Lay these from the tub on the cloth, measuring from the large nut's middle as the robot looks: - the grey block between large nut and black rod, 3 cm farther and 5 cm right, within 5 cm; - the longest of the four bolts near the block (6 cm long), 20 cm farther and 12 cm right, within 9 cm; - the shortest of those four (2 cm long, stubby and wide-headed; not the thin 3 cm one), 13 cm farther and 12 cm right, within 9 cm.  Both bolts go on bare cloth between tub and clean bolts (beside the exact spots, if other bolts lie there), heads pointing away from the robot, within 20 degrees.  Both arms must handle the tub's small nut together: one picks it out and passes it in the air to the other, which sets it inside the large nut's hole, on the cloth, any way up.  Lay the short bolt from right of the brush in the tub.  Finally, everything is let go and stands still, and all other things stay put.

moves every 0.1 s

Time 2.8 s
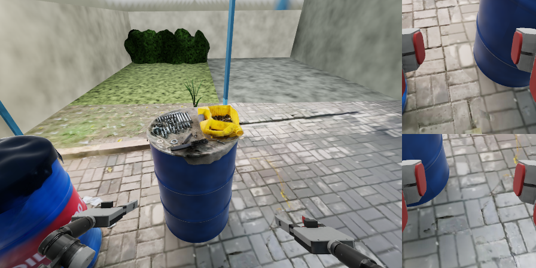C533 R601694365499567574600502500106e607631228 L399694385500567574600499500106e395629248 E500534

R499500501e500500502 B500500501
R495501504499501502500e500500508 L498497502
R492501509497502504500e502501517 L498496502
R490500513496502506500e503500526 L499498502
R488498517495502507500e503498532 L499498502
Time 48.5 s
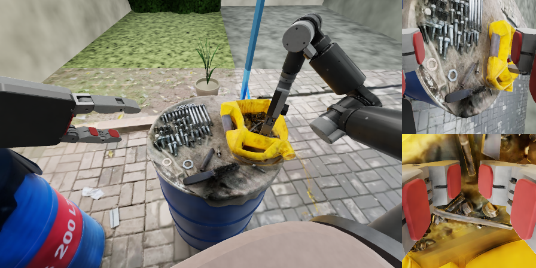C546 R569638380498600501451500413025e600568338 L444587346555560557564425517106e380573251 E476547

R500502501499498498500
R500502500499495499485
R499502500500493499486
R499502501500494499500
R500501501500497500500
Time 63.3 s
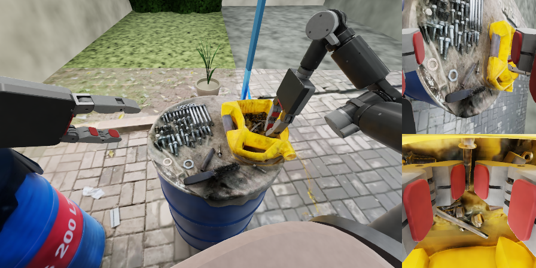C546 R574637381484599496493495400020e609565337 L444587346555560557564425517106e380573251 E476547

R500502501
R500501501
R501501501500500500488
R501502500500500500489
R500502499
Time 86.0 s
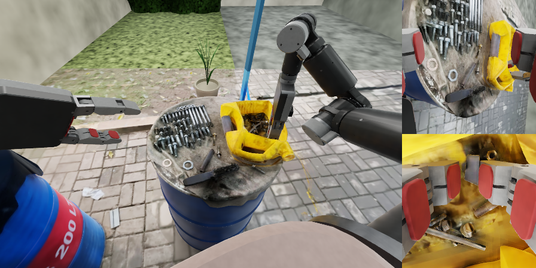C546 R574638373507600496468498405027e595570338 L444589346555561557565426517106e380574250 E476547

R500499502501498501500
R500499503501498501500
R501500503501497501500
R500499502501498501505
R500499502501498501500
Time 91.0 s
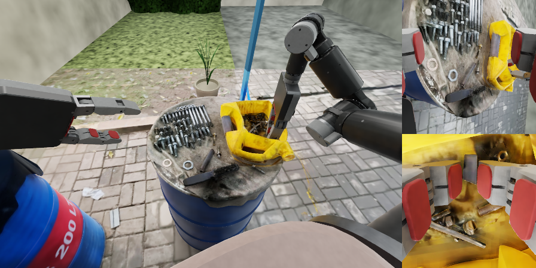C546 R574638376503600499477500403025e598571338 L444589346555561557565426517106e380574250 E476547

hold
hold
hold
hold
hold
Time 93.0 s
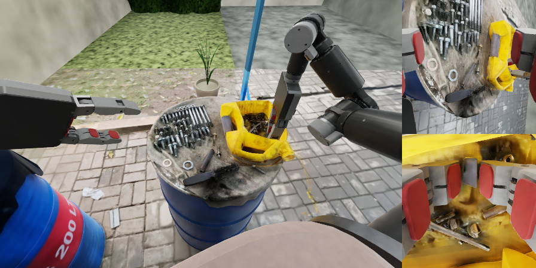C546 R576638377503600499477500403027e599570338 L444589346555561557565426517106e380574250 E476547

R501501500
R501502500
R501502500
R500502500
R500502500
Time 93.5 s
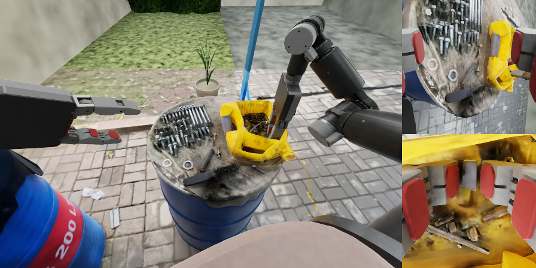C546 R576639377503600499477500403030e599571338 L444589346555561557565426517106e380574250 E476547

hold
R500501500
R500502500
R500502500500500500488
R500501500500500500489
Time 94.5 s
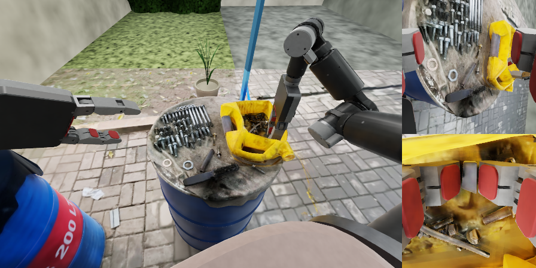C546 R576640377503600499477500403018e600572337 L444589346555561557565426517106e380574250 E476547

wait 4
R499496500
R499493500
R497490500
R495487500
R495486501
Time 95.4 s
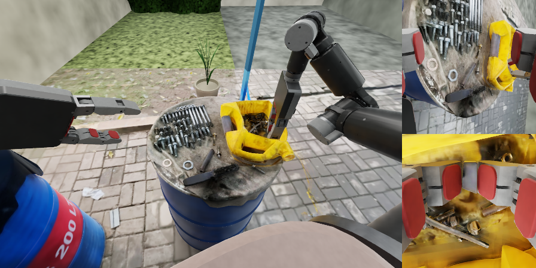C546 R575636377503600500477500403018e598569338 L444589346555561557565426517106e380574250 E476547

R496489501
R498494500
R499498500
hold
hold
R492493499500501501500e496496501
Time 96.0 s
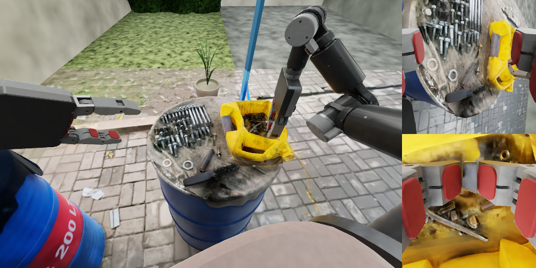C546 R574634377503600499477500403018e597568338 L444589346555561557565426517106e380574250 E476547

R473476496500504503500e483483503
R455456491500507505500e471468504
R448445487500507505500e465458501
R456447485500505503500e467459498
R471463488501503501500e478471497
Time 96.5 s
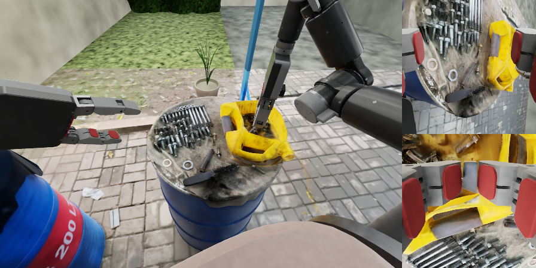C546 R553612371496600499466498406018e583552339 L444589346555561557565426517106e380574250 E476547

R488484495e492488498
R498497499
hold
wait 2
R488504499e493501499
R458515494500502500500e475505496
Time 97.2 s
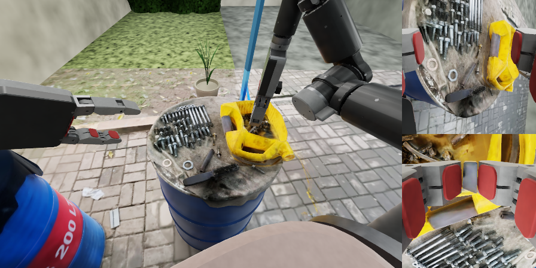C546 R547611370497600500464499407018e578550338 L444589346555561557565426517106e380574250 E476547

R425527486500504500500e455510491
R404534474501504501500e444512484
R401534464502503502500e444513478
R415527463502501503500e452510477
R445516472e469505483
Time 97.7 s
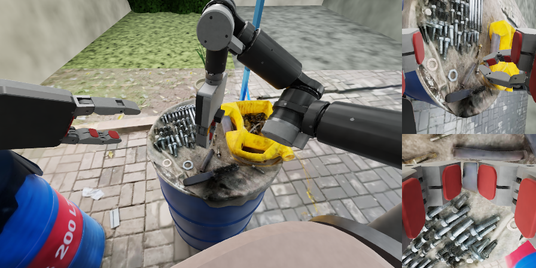C546 R502626356493600502459499409018e555555330 L444589346555561557565426517106e380574250 E476547

R479505488e487500492
R496500498
hold
hold
hold
R500507500e502507501
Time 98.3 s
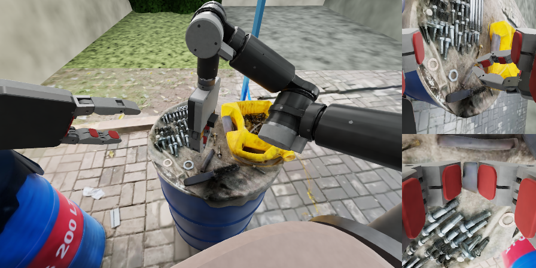C546 R500627354493600502459499409018e552555328 L444589346555561557565426517106e380574250 E476547

R498521500e503518502
R499525500e504519502
R500513500e503511501
R500503500
hold
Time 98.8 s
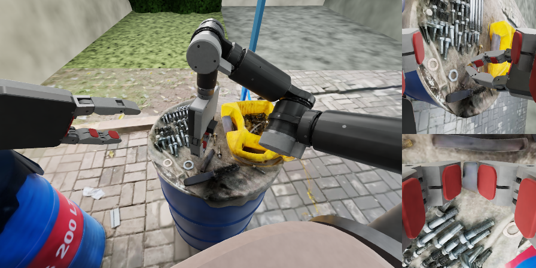C546 R499635355494600502459500409018e553561329 L444589346555561557565426517106e380574250 E476547

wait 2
R500502500
R500504500
R501505500
R500505500
R500505500
R500504500
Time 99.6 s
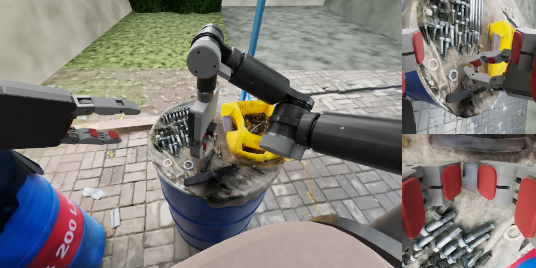C546 R499637354493600502459499409018e553563329 L444589346555561557565426517106e380574250 E476547

R500503500
R500503500
R500503500
R500502500
R501502500
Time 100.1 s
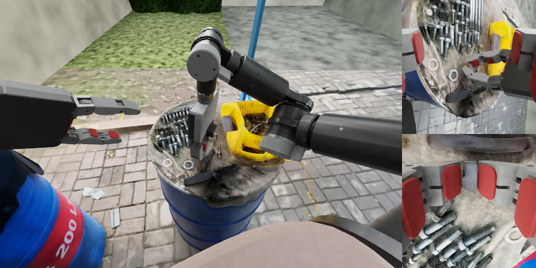C546 R499638354493600502459499409018e553564329 L444589346555561557565426517106e380574250 E476547

R500502500
R500502500
R500502500
hold
R500501500
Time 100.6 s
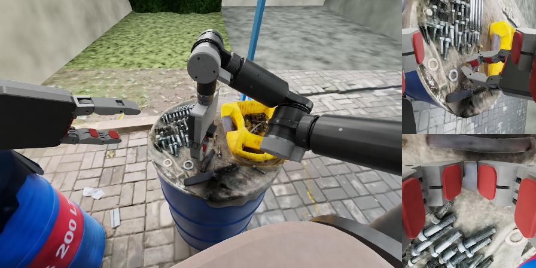C546 R499639354493600502459499409018e553564329 L444589346555561557565426517106e380574250 E476547

R500502500
R500502500
R500502499
R500502500
Re504499503
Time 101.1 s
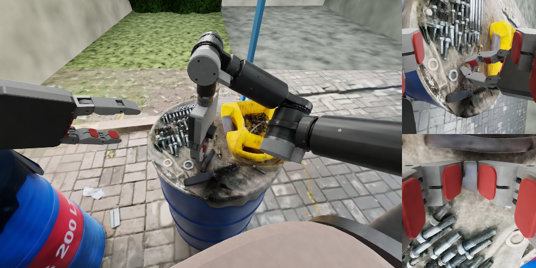C546 R499641354493600502459499409018e553565329 L444589346555561557565426517106e380574250 E476547

Re504499503
hold
hold
hold
R500500500500500500515
R500499500500500500515
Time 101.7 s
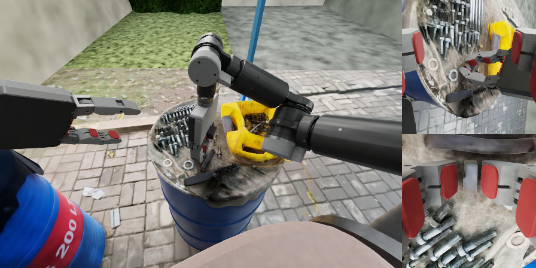C546 R499641354494600502459500409028e554565329 L444589346555561557565426517106e380574250 E476547

R500498500500500500506
R500497500
R501492499
R500487500
R500485500
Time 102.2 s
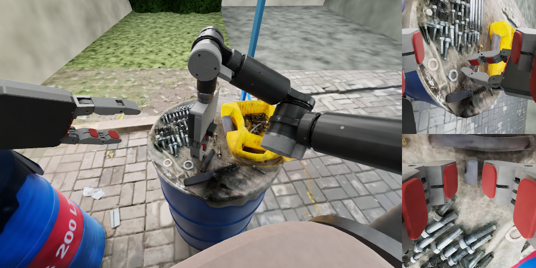C546 R499637355493600503459500409032e554562329 L444589346555561557565426517106e380574250 E476547

R500488500
R500489500500500500540
R500488500500500500540
R500490500500500500540
R500492500500500500537
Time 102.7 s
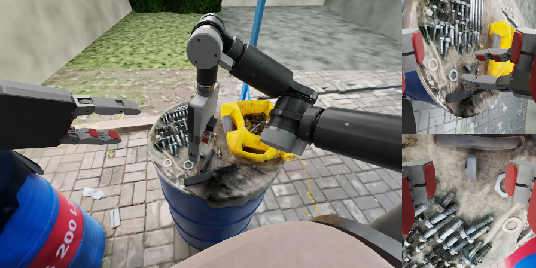C546 R499632355493600503458500409086e553558329 L444589346555561557565426517106e380574250 E476547

R500496500500500500519
hold
hold
hold
R503498501e502500501
R510495503500497499500e505499503
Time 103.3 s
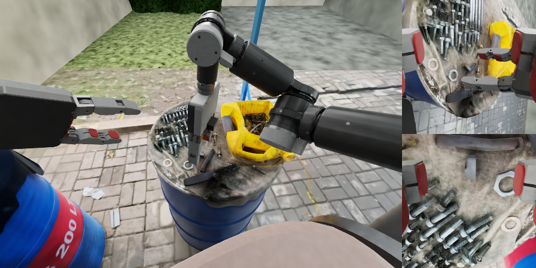C546 R500631355494600502459500409105e554557329 L444589346555561557565426517106e380574250 E476547

R520491506499492499500e510497506
R530487508499489499500e515496509
R537483509499488498500e519495510
R543480510498485498500e520492510
R548477510498483499500e523491510
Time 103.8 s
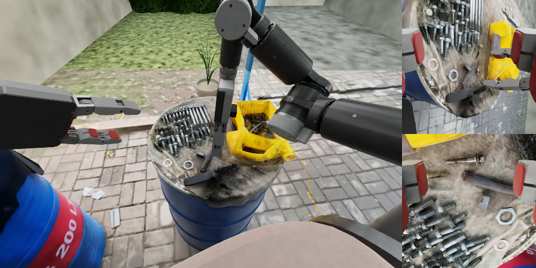C546 R519623359497600498484498401105e562555334 L444589346555561557565426517106e380574250 E476547

R550475509498482499500e526491510
R551474508499482499500e527490509
R552474507499482500500e528491508
R550475505499482501500e527492506
R546477503500483501500e525492505
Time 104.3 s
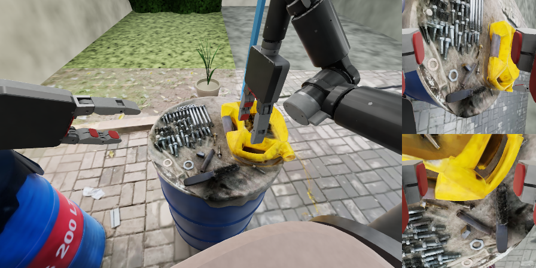C546 R544611361498600495516495401105e575551338 L444589346555561557565426517106e380574250 E476547

R540480502501485501500e523493503
R534484501501488501500e519494502
R525488500500491500500e513495501
R515493500500495500500e507496500
R506497500e503499500
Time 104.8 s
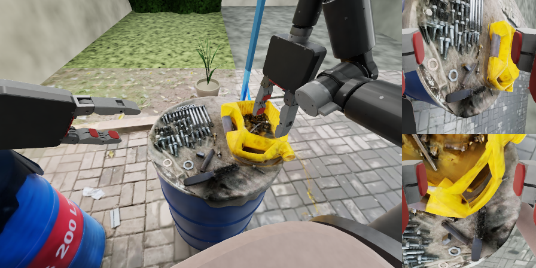C546 R559603362499600496536496407105e583548339 L444589346555561557565426517106e380574250 E476547

hold
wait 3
R500500500e500500500
R502502501500497500500e501502500
R505506502500493500500e503504501
R507509503500490500500e505507501
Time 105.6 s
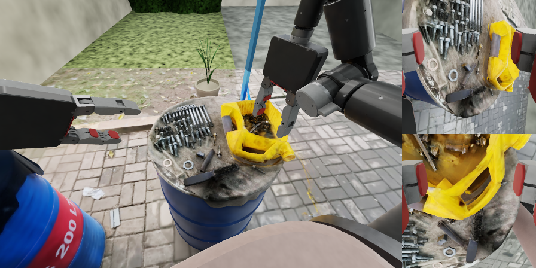C546 R561605362499600496543497410105e584549339 L444589346555561557565426517106e380574250 E476547

R509511503500487499500e506508501
R511512503499485499500e506510501
R513514504499483499500e507511501
R515516504500482499500e509514501
R516517504500481499500e510515501
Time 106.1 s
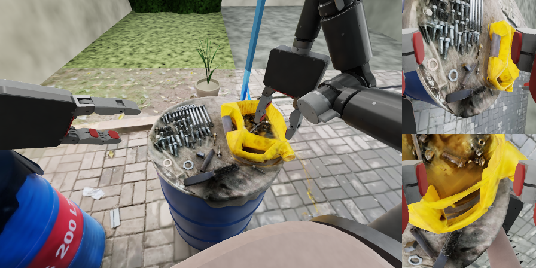C546 R567612364502600495569495428105e588555339 L444589346555561557565426517106e380574250 E476547

R517517503499480499500e511514500
R518517502498479499500e511514500
R519517502499478498500e511514499
R519517502499479498500e511514499
R518516502498480498500e510513498
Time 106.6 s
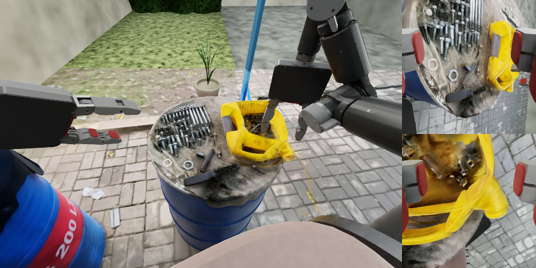C546 R577621365507600495592492462105e593563339 L444589346555561557565426517106e380574250 E476547

R517515501498481498500e510512498
R517513500499482499500e510511498
R516511500499484499500e509510498
R513510500498487499500e507507498
R510508500498489499500e505505498
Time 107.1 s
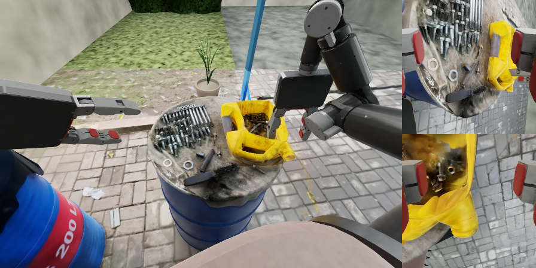C546 R584627366510599495599489490105e598568338 L444589346555561557565426517106e380574250 E476547

R508505500499492499500e504504499
R505503499500496499500e503503499
R502501499e501501500
hold
hold
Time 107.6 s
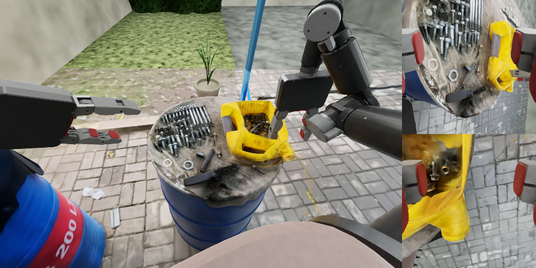C546 R586628366511599495599488497105e599569338 L444589346555561557565426517106e380574250 E476547

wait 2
R500501499
R501502498
R501503498
R501503498e511496499
R501502498e513494500
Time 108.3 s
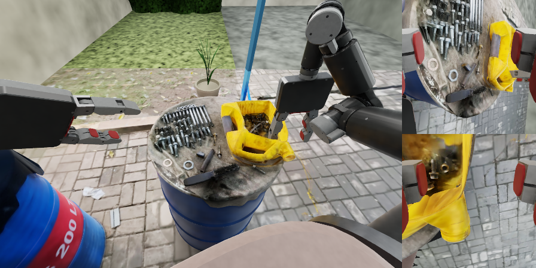C546 R586629365511599495599489497106e601569338 L444589346555561557565426517106e380574250 E476547

R503501499
R501502499
R500502498
R500502498e510495499
R501502499e512494499
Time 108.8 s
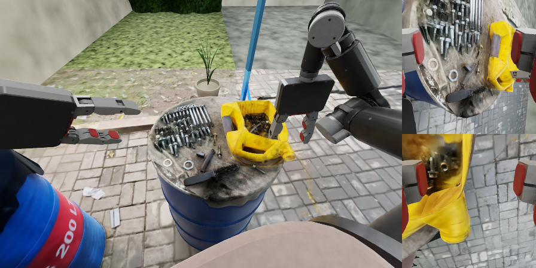C546 R586631364512599495599488497106e604569337 L444589346555561557565426517106e380574250 E476547

R503501499
R501501499
R501502498
R501502498
R501502498e508495499
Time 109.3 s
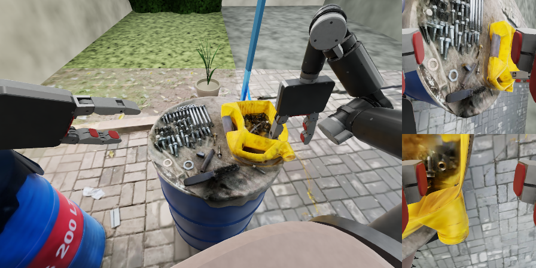C546 R587631364512599495599488497106e606569337 L444589346555561557565426517106e380574250 E476547

Re509493499
R502500500
hold
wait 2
R501500500
R501501499
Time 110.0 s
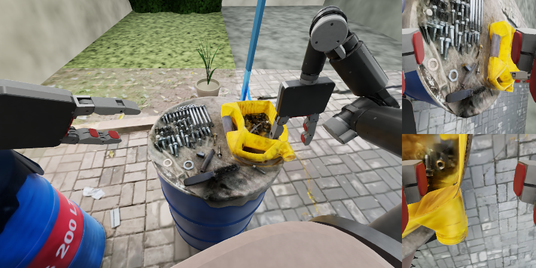C546 R587632363512599495599488497106e608568337 L444589346555561557565426517106e380574250 E476547

R501502499
R501502500
hold
R500501500
R500502500e505496499
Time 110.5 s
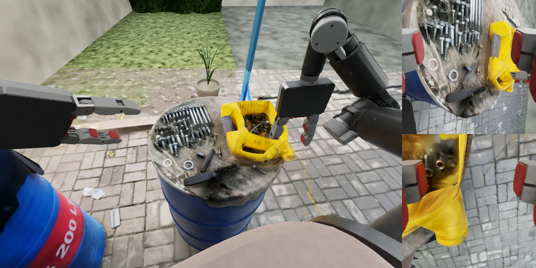C546 R587633363512599495599488497106e608568337 L444589346555561557565426517106e380574250 E476547

Re506496499
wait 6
R500499500
R500498500
hold
hold
